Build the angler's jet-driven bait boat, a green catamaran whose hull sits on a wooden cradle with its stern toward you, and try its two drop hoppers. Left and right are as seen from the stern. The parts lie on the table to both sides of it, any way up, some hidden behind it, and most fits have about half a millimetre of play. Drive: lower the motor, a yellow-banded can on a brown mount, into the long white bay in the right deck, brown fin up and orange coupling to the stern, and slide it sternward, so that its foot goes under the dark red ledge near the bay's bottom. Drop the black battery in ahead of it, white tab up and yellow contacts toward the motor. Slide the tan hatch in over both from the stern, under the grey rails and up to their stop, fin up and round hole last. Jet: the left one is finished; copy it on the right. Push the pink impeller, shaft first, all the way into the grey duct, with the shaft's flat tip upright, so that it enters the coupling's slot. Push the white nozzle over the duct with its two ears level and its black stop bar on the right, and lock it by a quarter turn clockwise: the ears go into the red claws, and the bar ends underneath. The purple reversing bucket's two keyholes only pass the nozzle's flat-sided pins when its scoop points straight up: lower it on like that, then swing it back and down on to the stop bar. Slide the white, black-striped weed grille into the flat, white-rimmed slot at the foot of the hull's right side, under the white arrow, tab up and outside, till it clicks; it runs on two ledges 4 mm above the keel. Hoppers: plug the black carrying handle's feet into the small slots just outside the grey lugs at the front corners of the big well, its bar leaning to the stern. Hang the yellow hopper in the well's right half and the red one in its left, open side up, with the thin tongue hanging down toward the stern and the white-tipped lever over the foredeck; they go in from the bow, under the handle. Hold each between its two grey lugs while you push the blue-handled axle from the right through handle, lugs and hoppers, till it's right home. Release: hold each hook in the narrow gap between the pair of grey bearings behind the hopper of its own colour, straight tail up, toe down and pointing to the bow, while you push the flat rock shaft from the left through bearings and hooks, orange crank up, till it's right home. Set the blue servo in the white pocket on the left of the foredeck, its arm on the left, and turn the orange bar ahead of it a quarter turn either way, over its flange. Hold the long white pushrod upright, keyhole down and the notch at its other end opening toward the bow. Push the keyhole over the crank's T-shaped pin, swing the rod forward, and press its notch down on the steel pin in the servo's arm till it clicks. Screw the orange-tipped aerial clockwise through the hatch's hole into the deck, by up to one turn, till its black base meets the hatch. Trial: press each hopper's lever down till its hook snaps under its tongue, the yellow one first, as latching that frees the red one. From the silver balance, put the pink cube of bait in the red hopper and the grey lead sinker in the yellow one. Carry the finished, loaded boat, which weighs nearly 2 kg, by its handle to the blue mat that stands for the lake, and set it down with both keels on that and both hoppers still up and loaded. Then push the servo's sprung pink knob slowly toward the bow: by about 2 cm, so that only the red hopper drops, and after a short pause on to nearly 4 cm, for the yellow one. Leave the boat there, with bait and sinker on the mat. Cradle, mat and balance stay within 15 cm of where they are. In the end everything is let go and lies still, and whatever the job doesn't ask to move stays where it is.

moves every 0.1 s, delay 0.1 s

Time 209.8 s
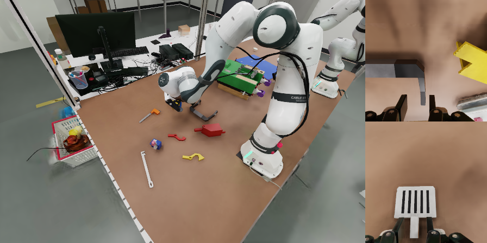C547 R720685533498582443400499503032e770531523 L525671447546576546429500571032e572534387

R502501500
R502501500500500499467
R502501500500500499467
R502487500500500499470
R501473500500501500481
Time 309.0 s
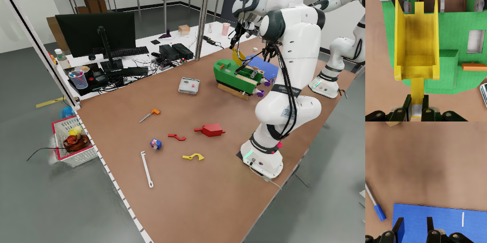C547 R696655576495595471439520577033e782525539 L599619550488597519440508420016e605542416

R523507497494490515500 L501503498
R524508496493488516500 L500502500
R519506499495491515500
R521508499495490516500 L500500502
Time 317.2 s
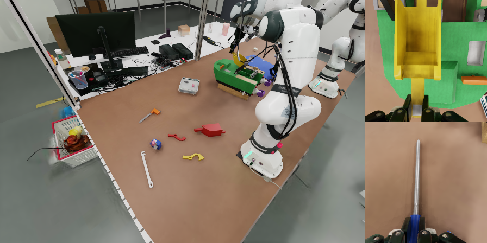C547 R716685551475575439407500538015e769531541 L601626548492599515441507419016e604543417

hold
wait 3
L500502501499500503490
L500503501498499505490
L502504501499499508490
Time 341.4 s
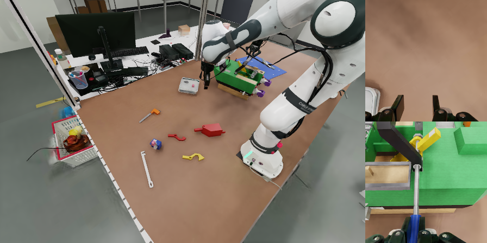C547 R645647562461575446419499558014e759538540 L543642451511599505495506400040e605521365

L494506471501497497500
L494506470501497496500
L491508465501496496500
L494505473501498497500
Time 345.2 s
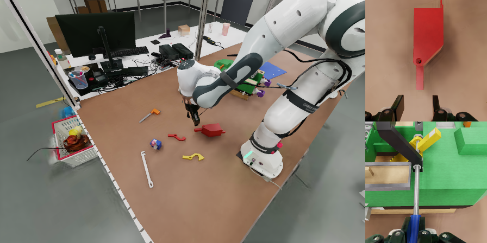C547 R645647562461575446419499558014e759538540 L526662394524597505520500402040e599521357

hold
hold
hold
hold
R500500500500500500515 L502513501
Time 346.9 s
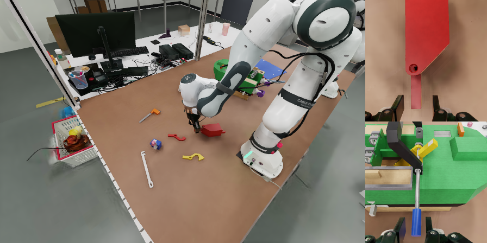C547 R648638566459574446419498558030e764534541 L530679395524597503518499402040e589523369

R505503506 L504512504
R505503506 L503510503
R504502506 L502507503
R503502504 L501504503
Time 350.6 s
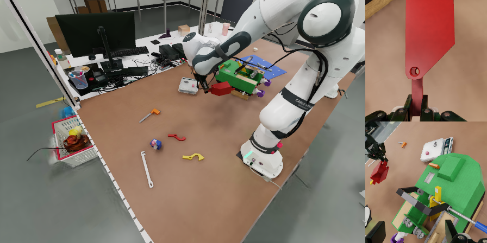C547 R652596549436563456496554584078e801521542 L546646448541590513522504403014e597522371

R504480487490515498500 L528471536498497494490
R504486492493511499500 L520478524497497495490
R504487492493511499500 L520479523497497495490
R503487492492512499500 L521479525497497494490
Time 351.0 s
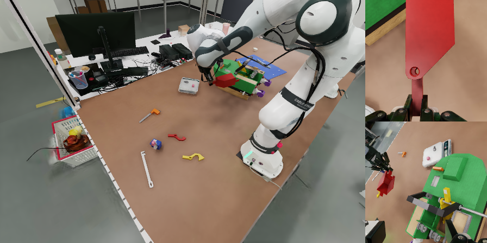C547 R652590546432561458506561579078e806521542 L552640458543589515523505403014e598522372

R502484490491514498500 L524477530497497493490
R501483488489515498500 L527476534497497494490
R501482487489515498500 L528476535497497494490
R501483488489515499500 L528476535497497494490
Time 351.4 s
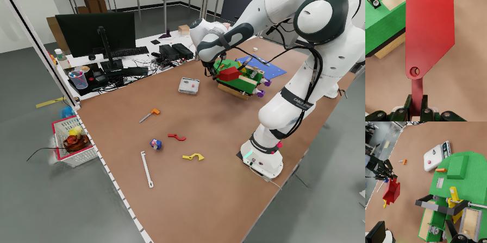C547 R652585542429558461518569570078e809521542 L559634468547587517524505403014e598522374

R501485489488514499500 L529475534497497494490
R501486489488514499500 L528475533496497494490
R500486490487515499500 L528475533496498494490
R500490494490511500500 L520481522496498495490
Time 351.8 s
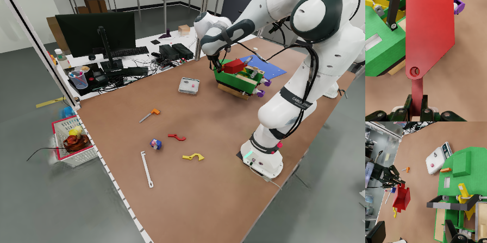C547 R652580538425556464528576559078e812521541 L568628480551584518525505403014e599523377

R499491493490511500500 L520481522496498495490
R498492494489512499500 L522480523496497495490
R497491492488513499500 L526477528497497494490
R495492490487514499500 L530475531497497494490
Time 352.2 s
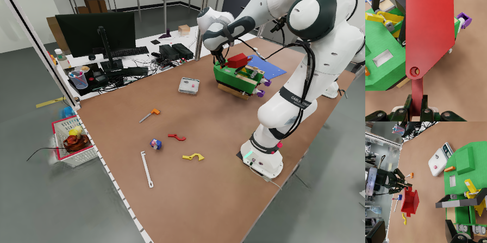C547 R651577535423553466535581548078e813521541 L574623488553582519526505404014e599523379

R494493490486514500500 L531474531496498494490
R493494491486514500500 L531474531496498495490
R495497495490510500500 L521480521496498496490
R491501496490510499500 L522480520496498496490
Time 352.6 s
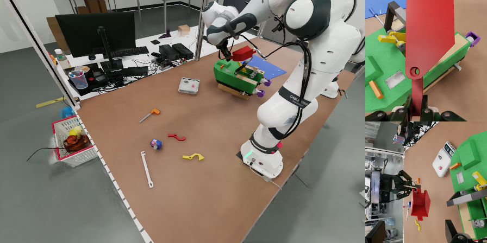C547 R649574531419550469540586533078e813520540 L583617498556580520527505404014e599524382

R488504496489511499500 L524479521496498495490
R483506495487513499500 L528475524496498495490
R484506496491510500500 L532473527496498495490
R486505499494507500500 L534472527496498495490
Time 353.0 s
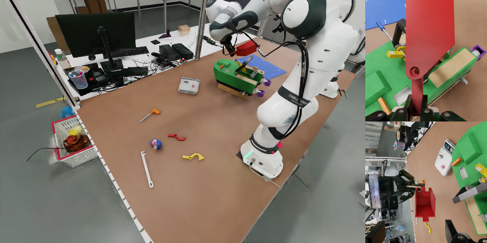C547 R648574529417547470543588520078e812520539 L590611505559578521527505404014e600524385

R489503502497505500500 L532474525496498495490
R491501504499504500500 L523480517496498496490
R492500504500503500500 L519482513495498496490
R492501503500503500500 L516483510495498497490
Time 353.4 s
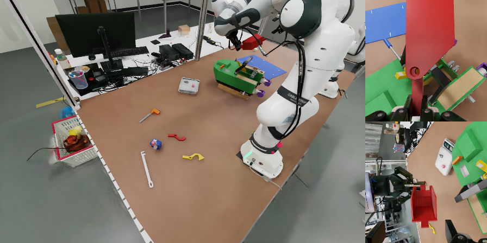C547 R647575528416547471544588516078e810520539 L599605512561576522528505404014e600525388

R493502502 L516484509495498497490
R495502501 L515485508496498497490
R497501500 L514487506496498497490
L511488504496498498490
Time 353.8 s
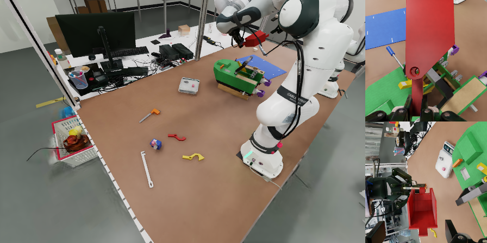C547 R645575529416547473544588515078e809520538 L603602516563575522528504404014e601526389

L509489503496498498490
L509490503496498498490
L509490503495498498490
L509491503495499498490
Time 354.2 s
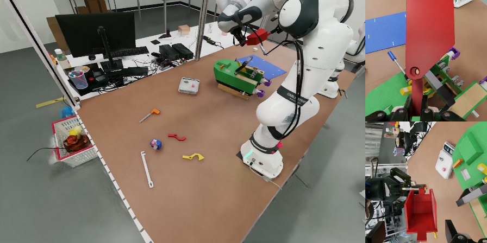C547 R645575529416547473544588515078e808520538 L606600517563574522529504404014e601526389

L506492502495499498490
L504494500496499499490
L502495499496498499490
L502495498496498499490
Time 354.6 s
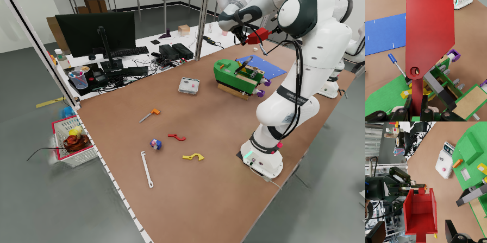C547 R645575529416547473544588515078e808520538 L607599518564574522528504404014e601526390

L502495498496498499490
L502495498496498499490
L502495498496499499490
L501497498
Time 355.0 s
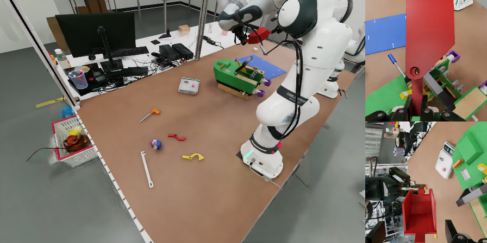C547 R645575529416547473544588515078e808520538 L608598518564574522530502405014e601526390

L499499498
L497501499
L497502499
L498502499
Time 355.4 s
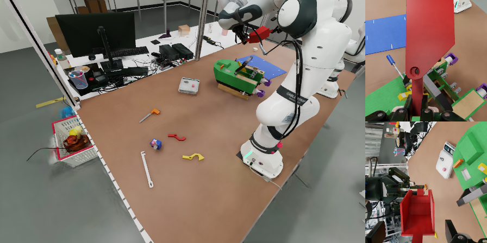C547 R645574529416547473544589515078e808520538 L608597518565574521530500405014e601526391

R501502500 L499502499
R501502500
hold
hold
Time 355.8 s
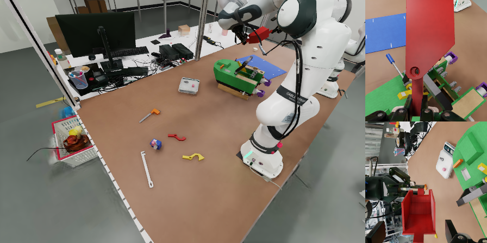C547 R645575529416547473544588515078e808520538 L608598518564574520530500405014e601526391

hold
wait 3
R489506497
R480511495
R475514494
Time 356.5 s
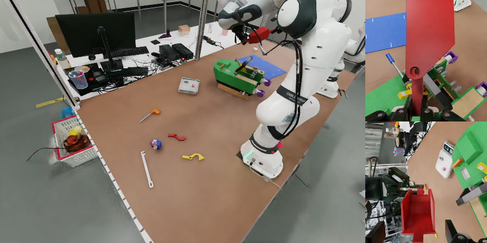C547 R645575529416546473545589513078e808520538 L608598518564574520530500405014e601526391

R470514494
R468513496
R469511497
R471508498
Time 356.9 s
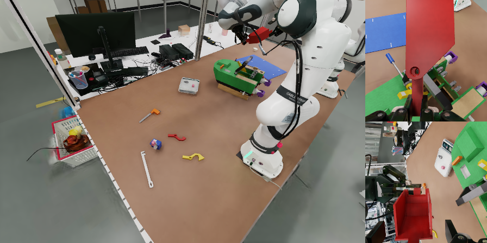C547 R642579527416547472545588513078e803520537 L608598518564574520530500405014e601526391

R475506499
R477505499
R479504499
R480504499
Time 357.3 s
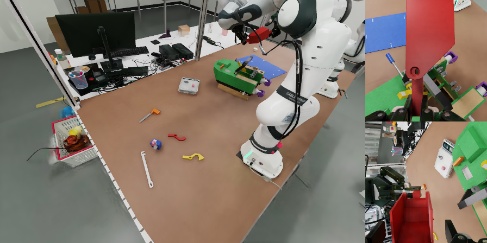C547 R637581526416547473545588513078e798521535 L608598518564574520530500405014e601526391

R480505499
R481504499
R484504500
R486502500
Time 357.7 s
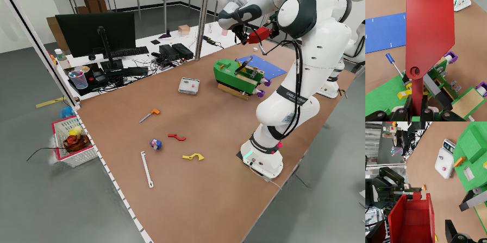C547 R634582525416547473545588513078e795521534 L608598518564574520530500405014e601526391

R488501500
R489501500
R489501500
R490502500
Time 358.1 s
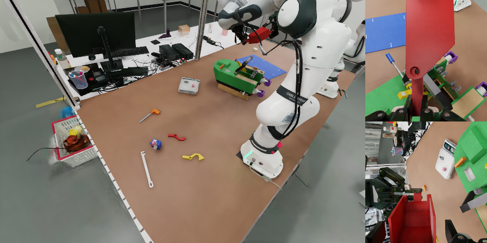C547 R633582525416547473545588514078e794522534 L608598518564574520530500405014e601526391

R493502500
R496501500
hold
hold
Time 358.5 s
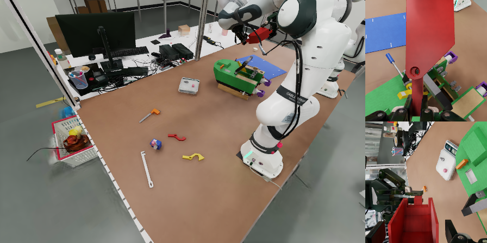C547 R631583525416547473544588515078e792522533 L608598518564574520530500405014e601526391

R502498500
R502499500
R502499500
R502499500
R502499500
R502499500
R502499499
R502500499
R503499500500500500460
R503500500500500500460
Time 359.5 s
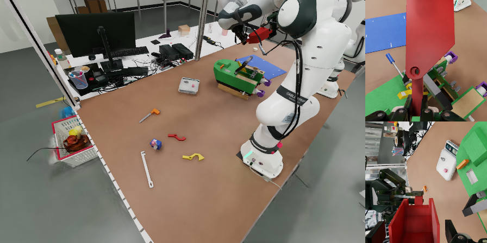C547 R631583525416547473544588515077e792522533 L608598518564574520530500405014e601526391

R503500500500500500460
R502500500500500500460
R502501499500500500460
R502501499500500500460
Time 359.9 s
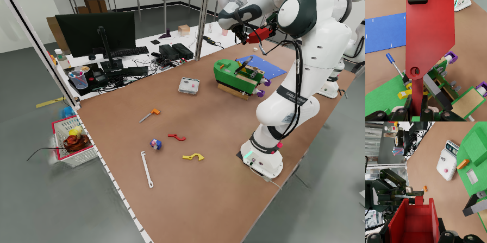C547 R631583525416547473544588515057e792522533 L608598518564574520530500405014e601526391

R502501499500500500460
R502501499
R502501500
R502501500
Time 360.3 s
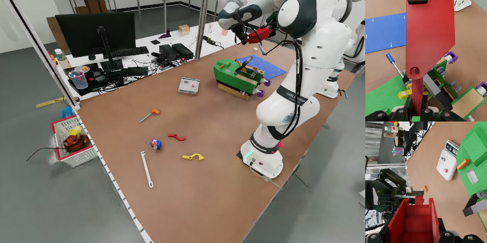C547 R631583525416546473544589515057e792522533 L608598518564574520530500405014e601526391

R502500500
R502500500
R502500500
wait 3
L498500500500500500526
L498500500500500500526
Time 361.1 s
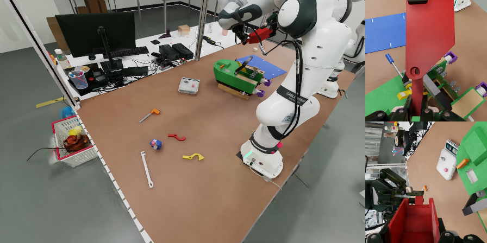C547 R631583525416546473544589515057e792522533 L608598518564574520530500404014e601526391

L491492498500500500526
L486485496500500500517
R498498500 L484480495500500500508
R497498500 L489483495
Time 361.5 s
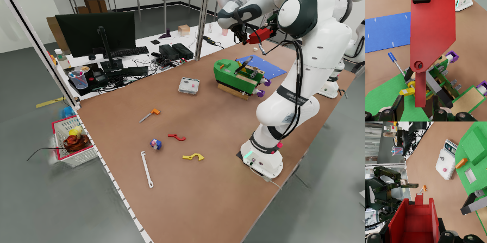C547 R632583525416547473544588515057e793522533 L605596518564574521531501405040e601526390

R497499500 L491484495
R497499500 L493487496
R497499501 L494489497498503500500
R497499501 L494490497498502500500
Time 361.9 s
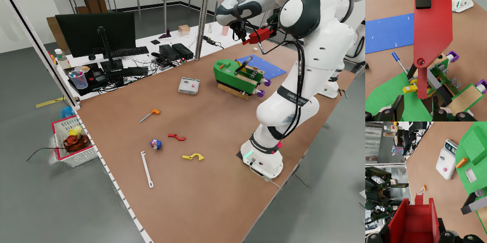C547 R632583525416547473544588515057e793522533 L602592516563574523532502405040e600525388

R497499501 L494490497
R497499501 L494490497
R497500501 L494490497498502500500
R498500501 L495491497498502500500
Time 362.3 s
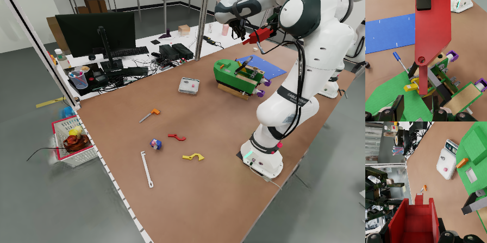C547 R632583525416546473544589515057e793522533 L600589516563574523532502405040e600525388

R498501501515492505490 L497493498498502500500
R498502501531484509490 L499495498498502500500
R498502501542478513490 L501497499498502500500
R498502501548475514490 L501498499497502499500
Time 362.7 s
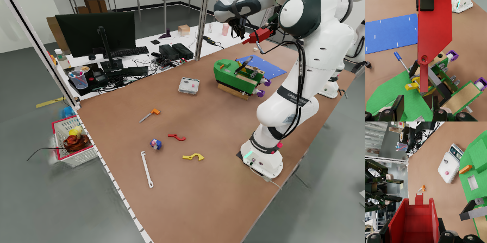C547 R632582525416546473536587534057e793522533 L598588515563574523532503405040e600525388

R498502501550474515490 L501498499497502499500
R498502501551473515490 L501498499498502500500
R498502501552473515490
R498502501552473515490 L500500502
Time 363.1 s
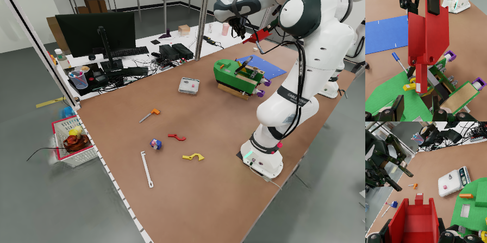C547 R632582525415546472508562578057e793522533 L599587514564574522530502405040e600525388

R499503500552473515490 L500501503
R499503500552472515490 L500502503
R499503500537481511490 L500502502
R499503501522489506490
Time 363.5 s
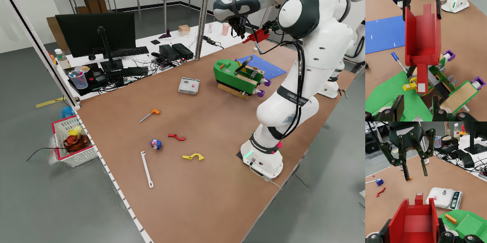C547 R632582525415546472476515596057e793522533 L598587515564574521530501405040e599526389

R499503501511495502490
R499503500506498501490
R499503500504499500490
R499504500
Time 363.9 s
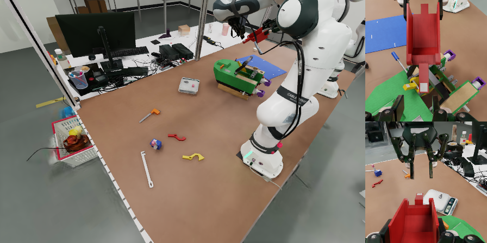C547 R632582525416546472470501595057e793522533 L598587515564574521530501405040e599526389

R499503500
R499502500
hold
hold
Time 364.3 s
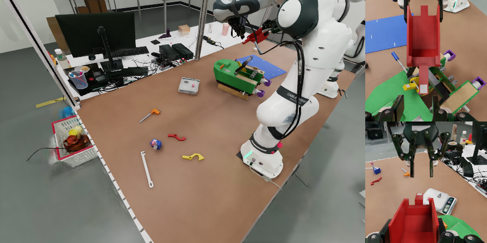C547 R631583525416547473469499595057e792522533 L598587515564574520530501405040e599526389

hold
hold
L509506500499500503500
L516511500499500505500
L520514501499500506500
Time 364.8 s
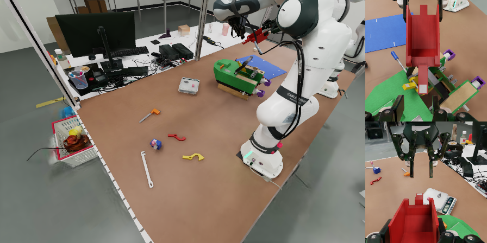C547 R631583525416547473469499595057e792522533 L599588515563575519529500404040e600526389

L519516503500499505500
L515516503501498504500
L511515503501498502500
L508513502502498502500
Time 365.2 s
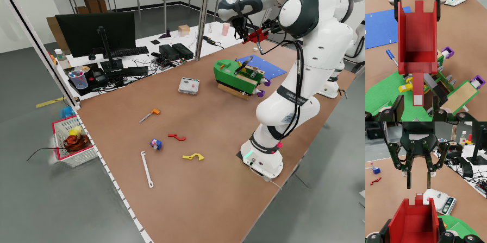C547 R631583525416547473469499595057e792522533 L605592516560578517529499404040e601526390

L506510502
L506509502
L506509502
L507510502
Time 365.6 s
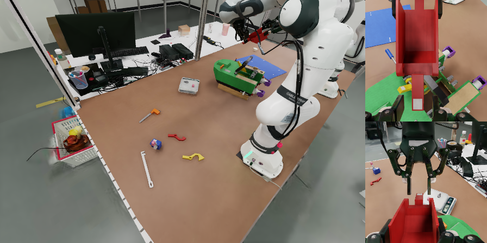C547 R631583525416547473469499595057e792522533 L606594516559579518529500404040e602526390

L507510502
L506508502
L504506501
L502504501
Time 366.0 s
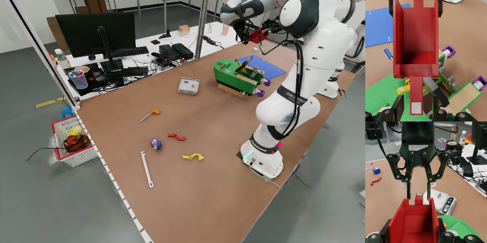C547 R631583525416547473469499595057e792522533 L608596517559579518529500404040e602526390

L502503501
L502503501
L502503501
L502502500
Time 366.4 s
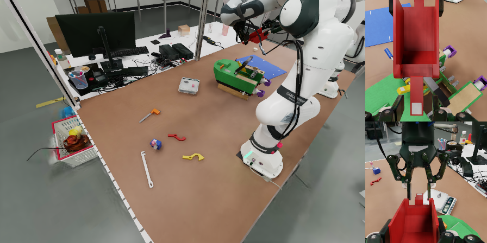C547 R631583525416547473469499595057e792522533 L608596517559579518530500404040e602526389

hold
hold
hold
hold
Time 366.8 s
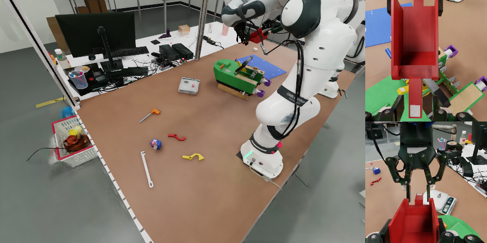C547 R631583525416547473469499595057e792522533 L608597517558579520530501405040e603525388

hold
hold
hold
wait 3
L500500502500501499460
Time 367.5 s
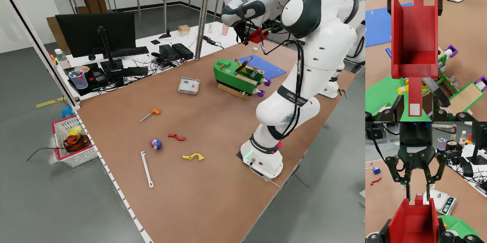C547 R631583525416547473469499595057e792522533 L608597516558579520531501405040e603525388

L500500502500501499460
L500500502500500500462
L500501502500500500472
L500501501499501500482
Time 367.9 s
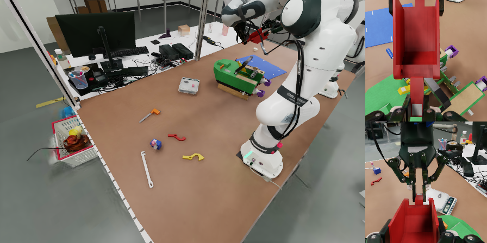C547 R631583524416547473469500595057e792522533 L608597517558579520530502405017e603525388

L500501501499501500484
L500501501499501500484
R500500501500500500519 L500500501499500500484
R500500501500500500519
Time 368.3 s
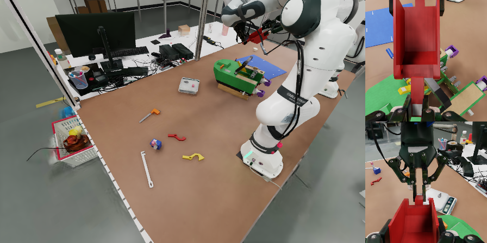C547 R631583525416547473469500595057e792522533 L608597517558579520530502405016e603525388

R512493504500500500519
R524487507500500500513
R536482509 L500498500
R547480511 L500497499
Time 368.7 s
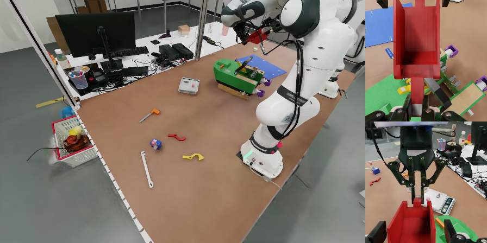C547 R632581526416547474469499595076e794522534 L608598517558579519530501405016e602525389

R552490518501496498500 L494494506501503504490
R554501524503492495500 L488491513503505508490
R550510523503490494500 L485490516504507510490
R542521525503490493460 L485493517504508511490
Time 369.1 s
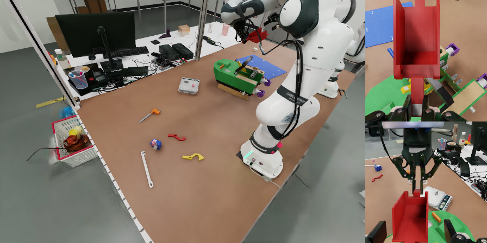C547 R642576532417549472466497594076e805520538 L606595519556581520528504404016e602526390

R535529525503490493460 L487496517504510512490
R529535526503489493460 L487498516504511513490
R522528518503491495460 L491500513503509510490
R518529519503491496460 L491500512503509511490
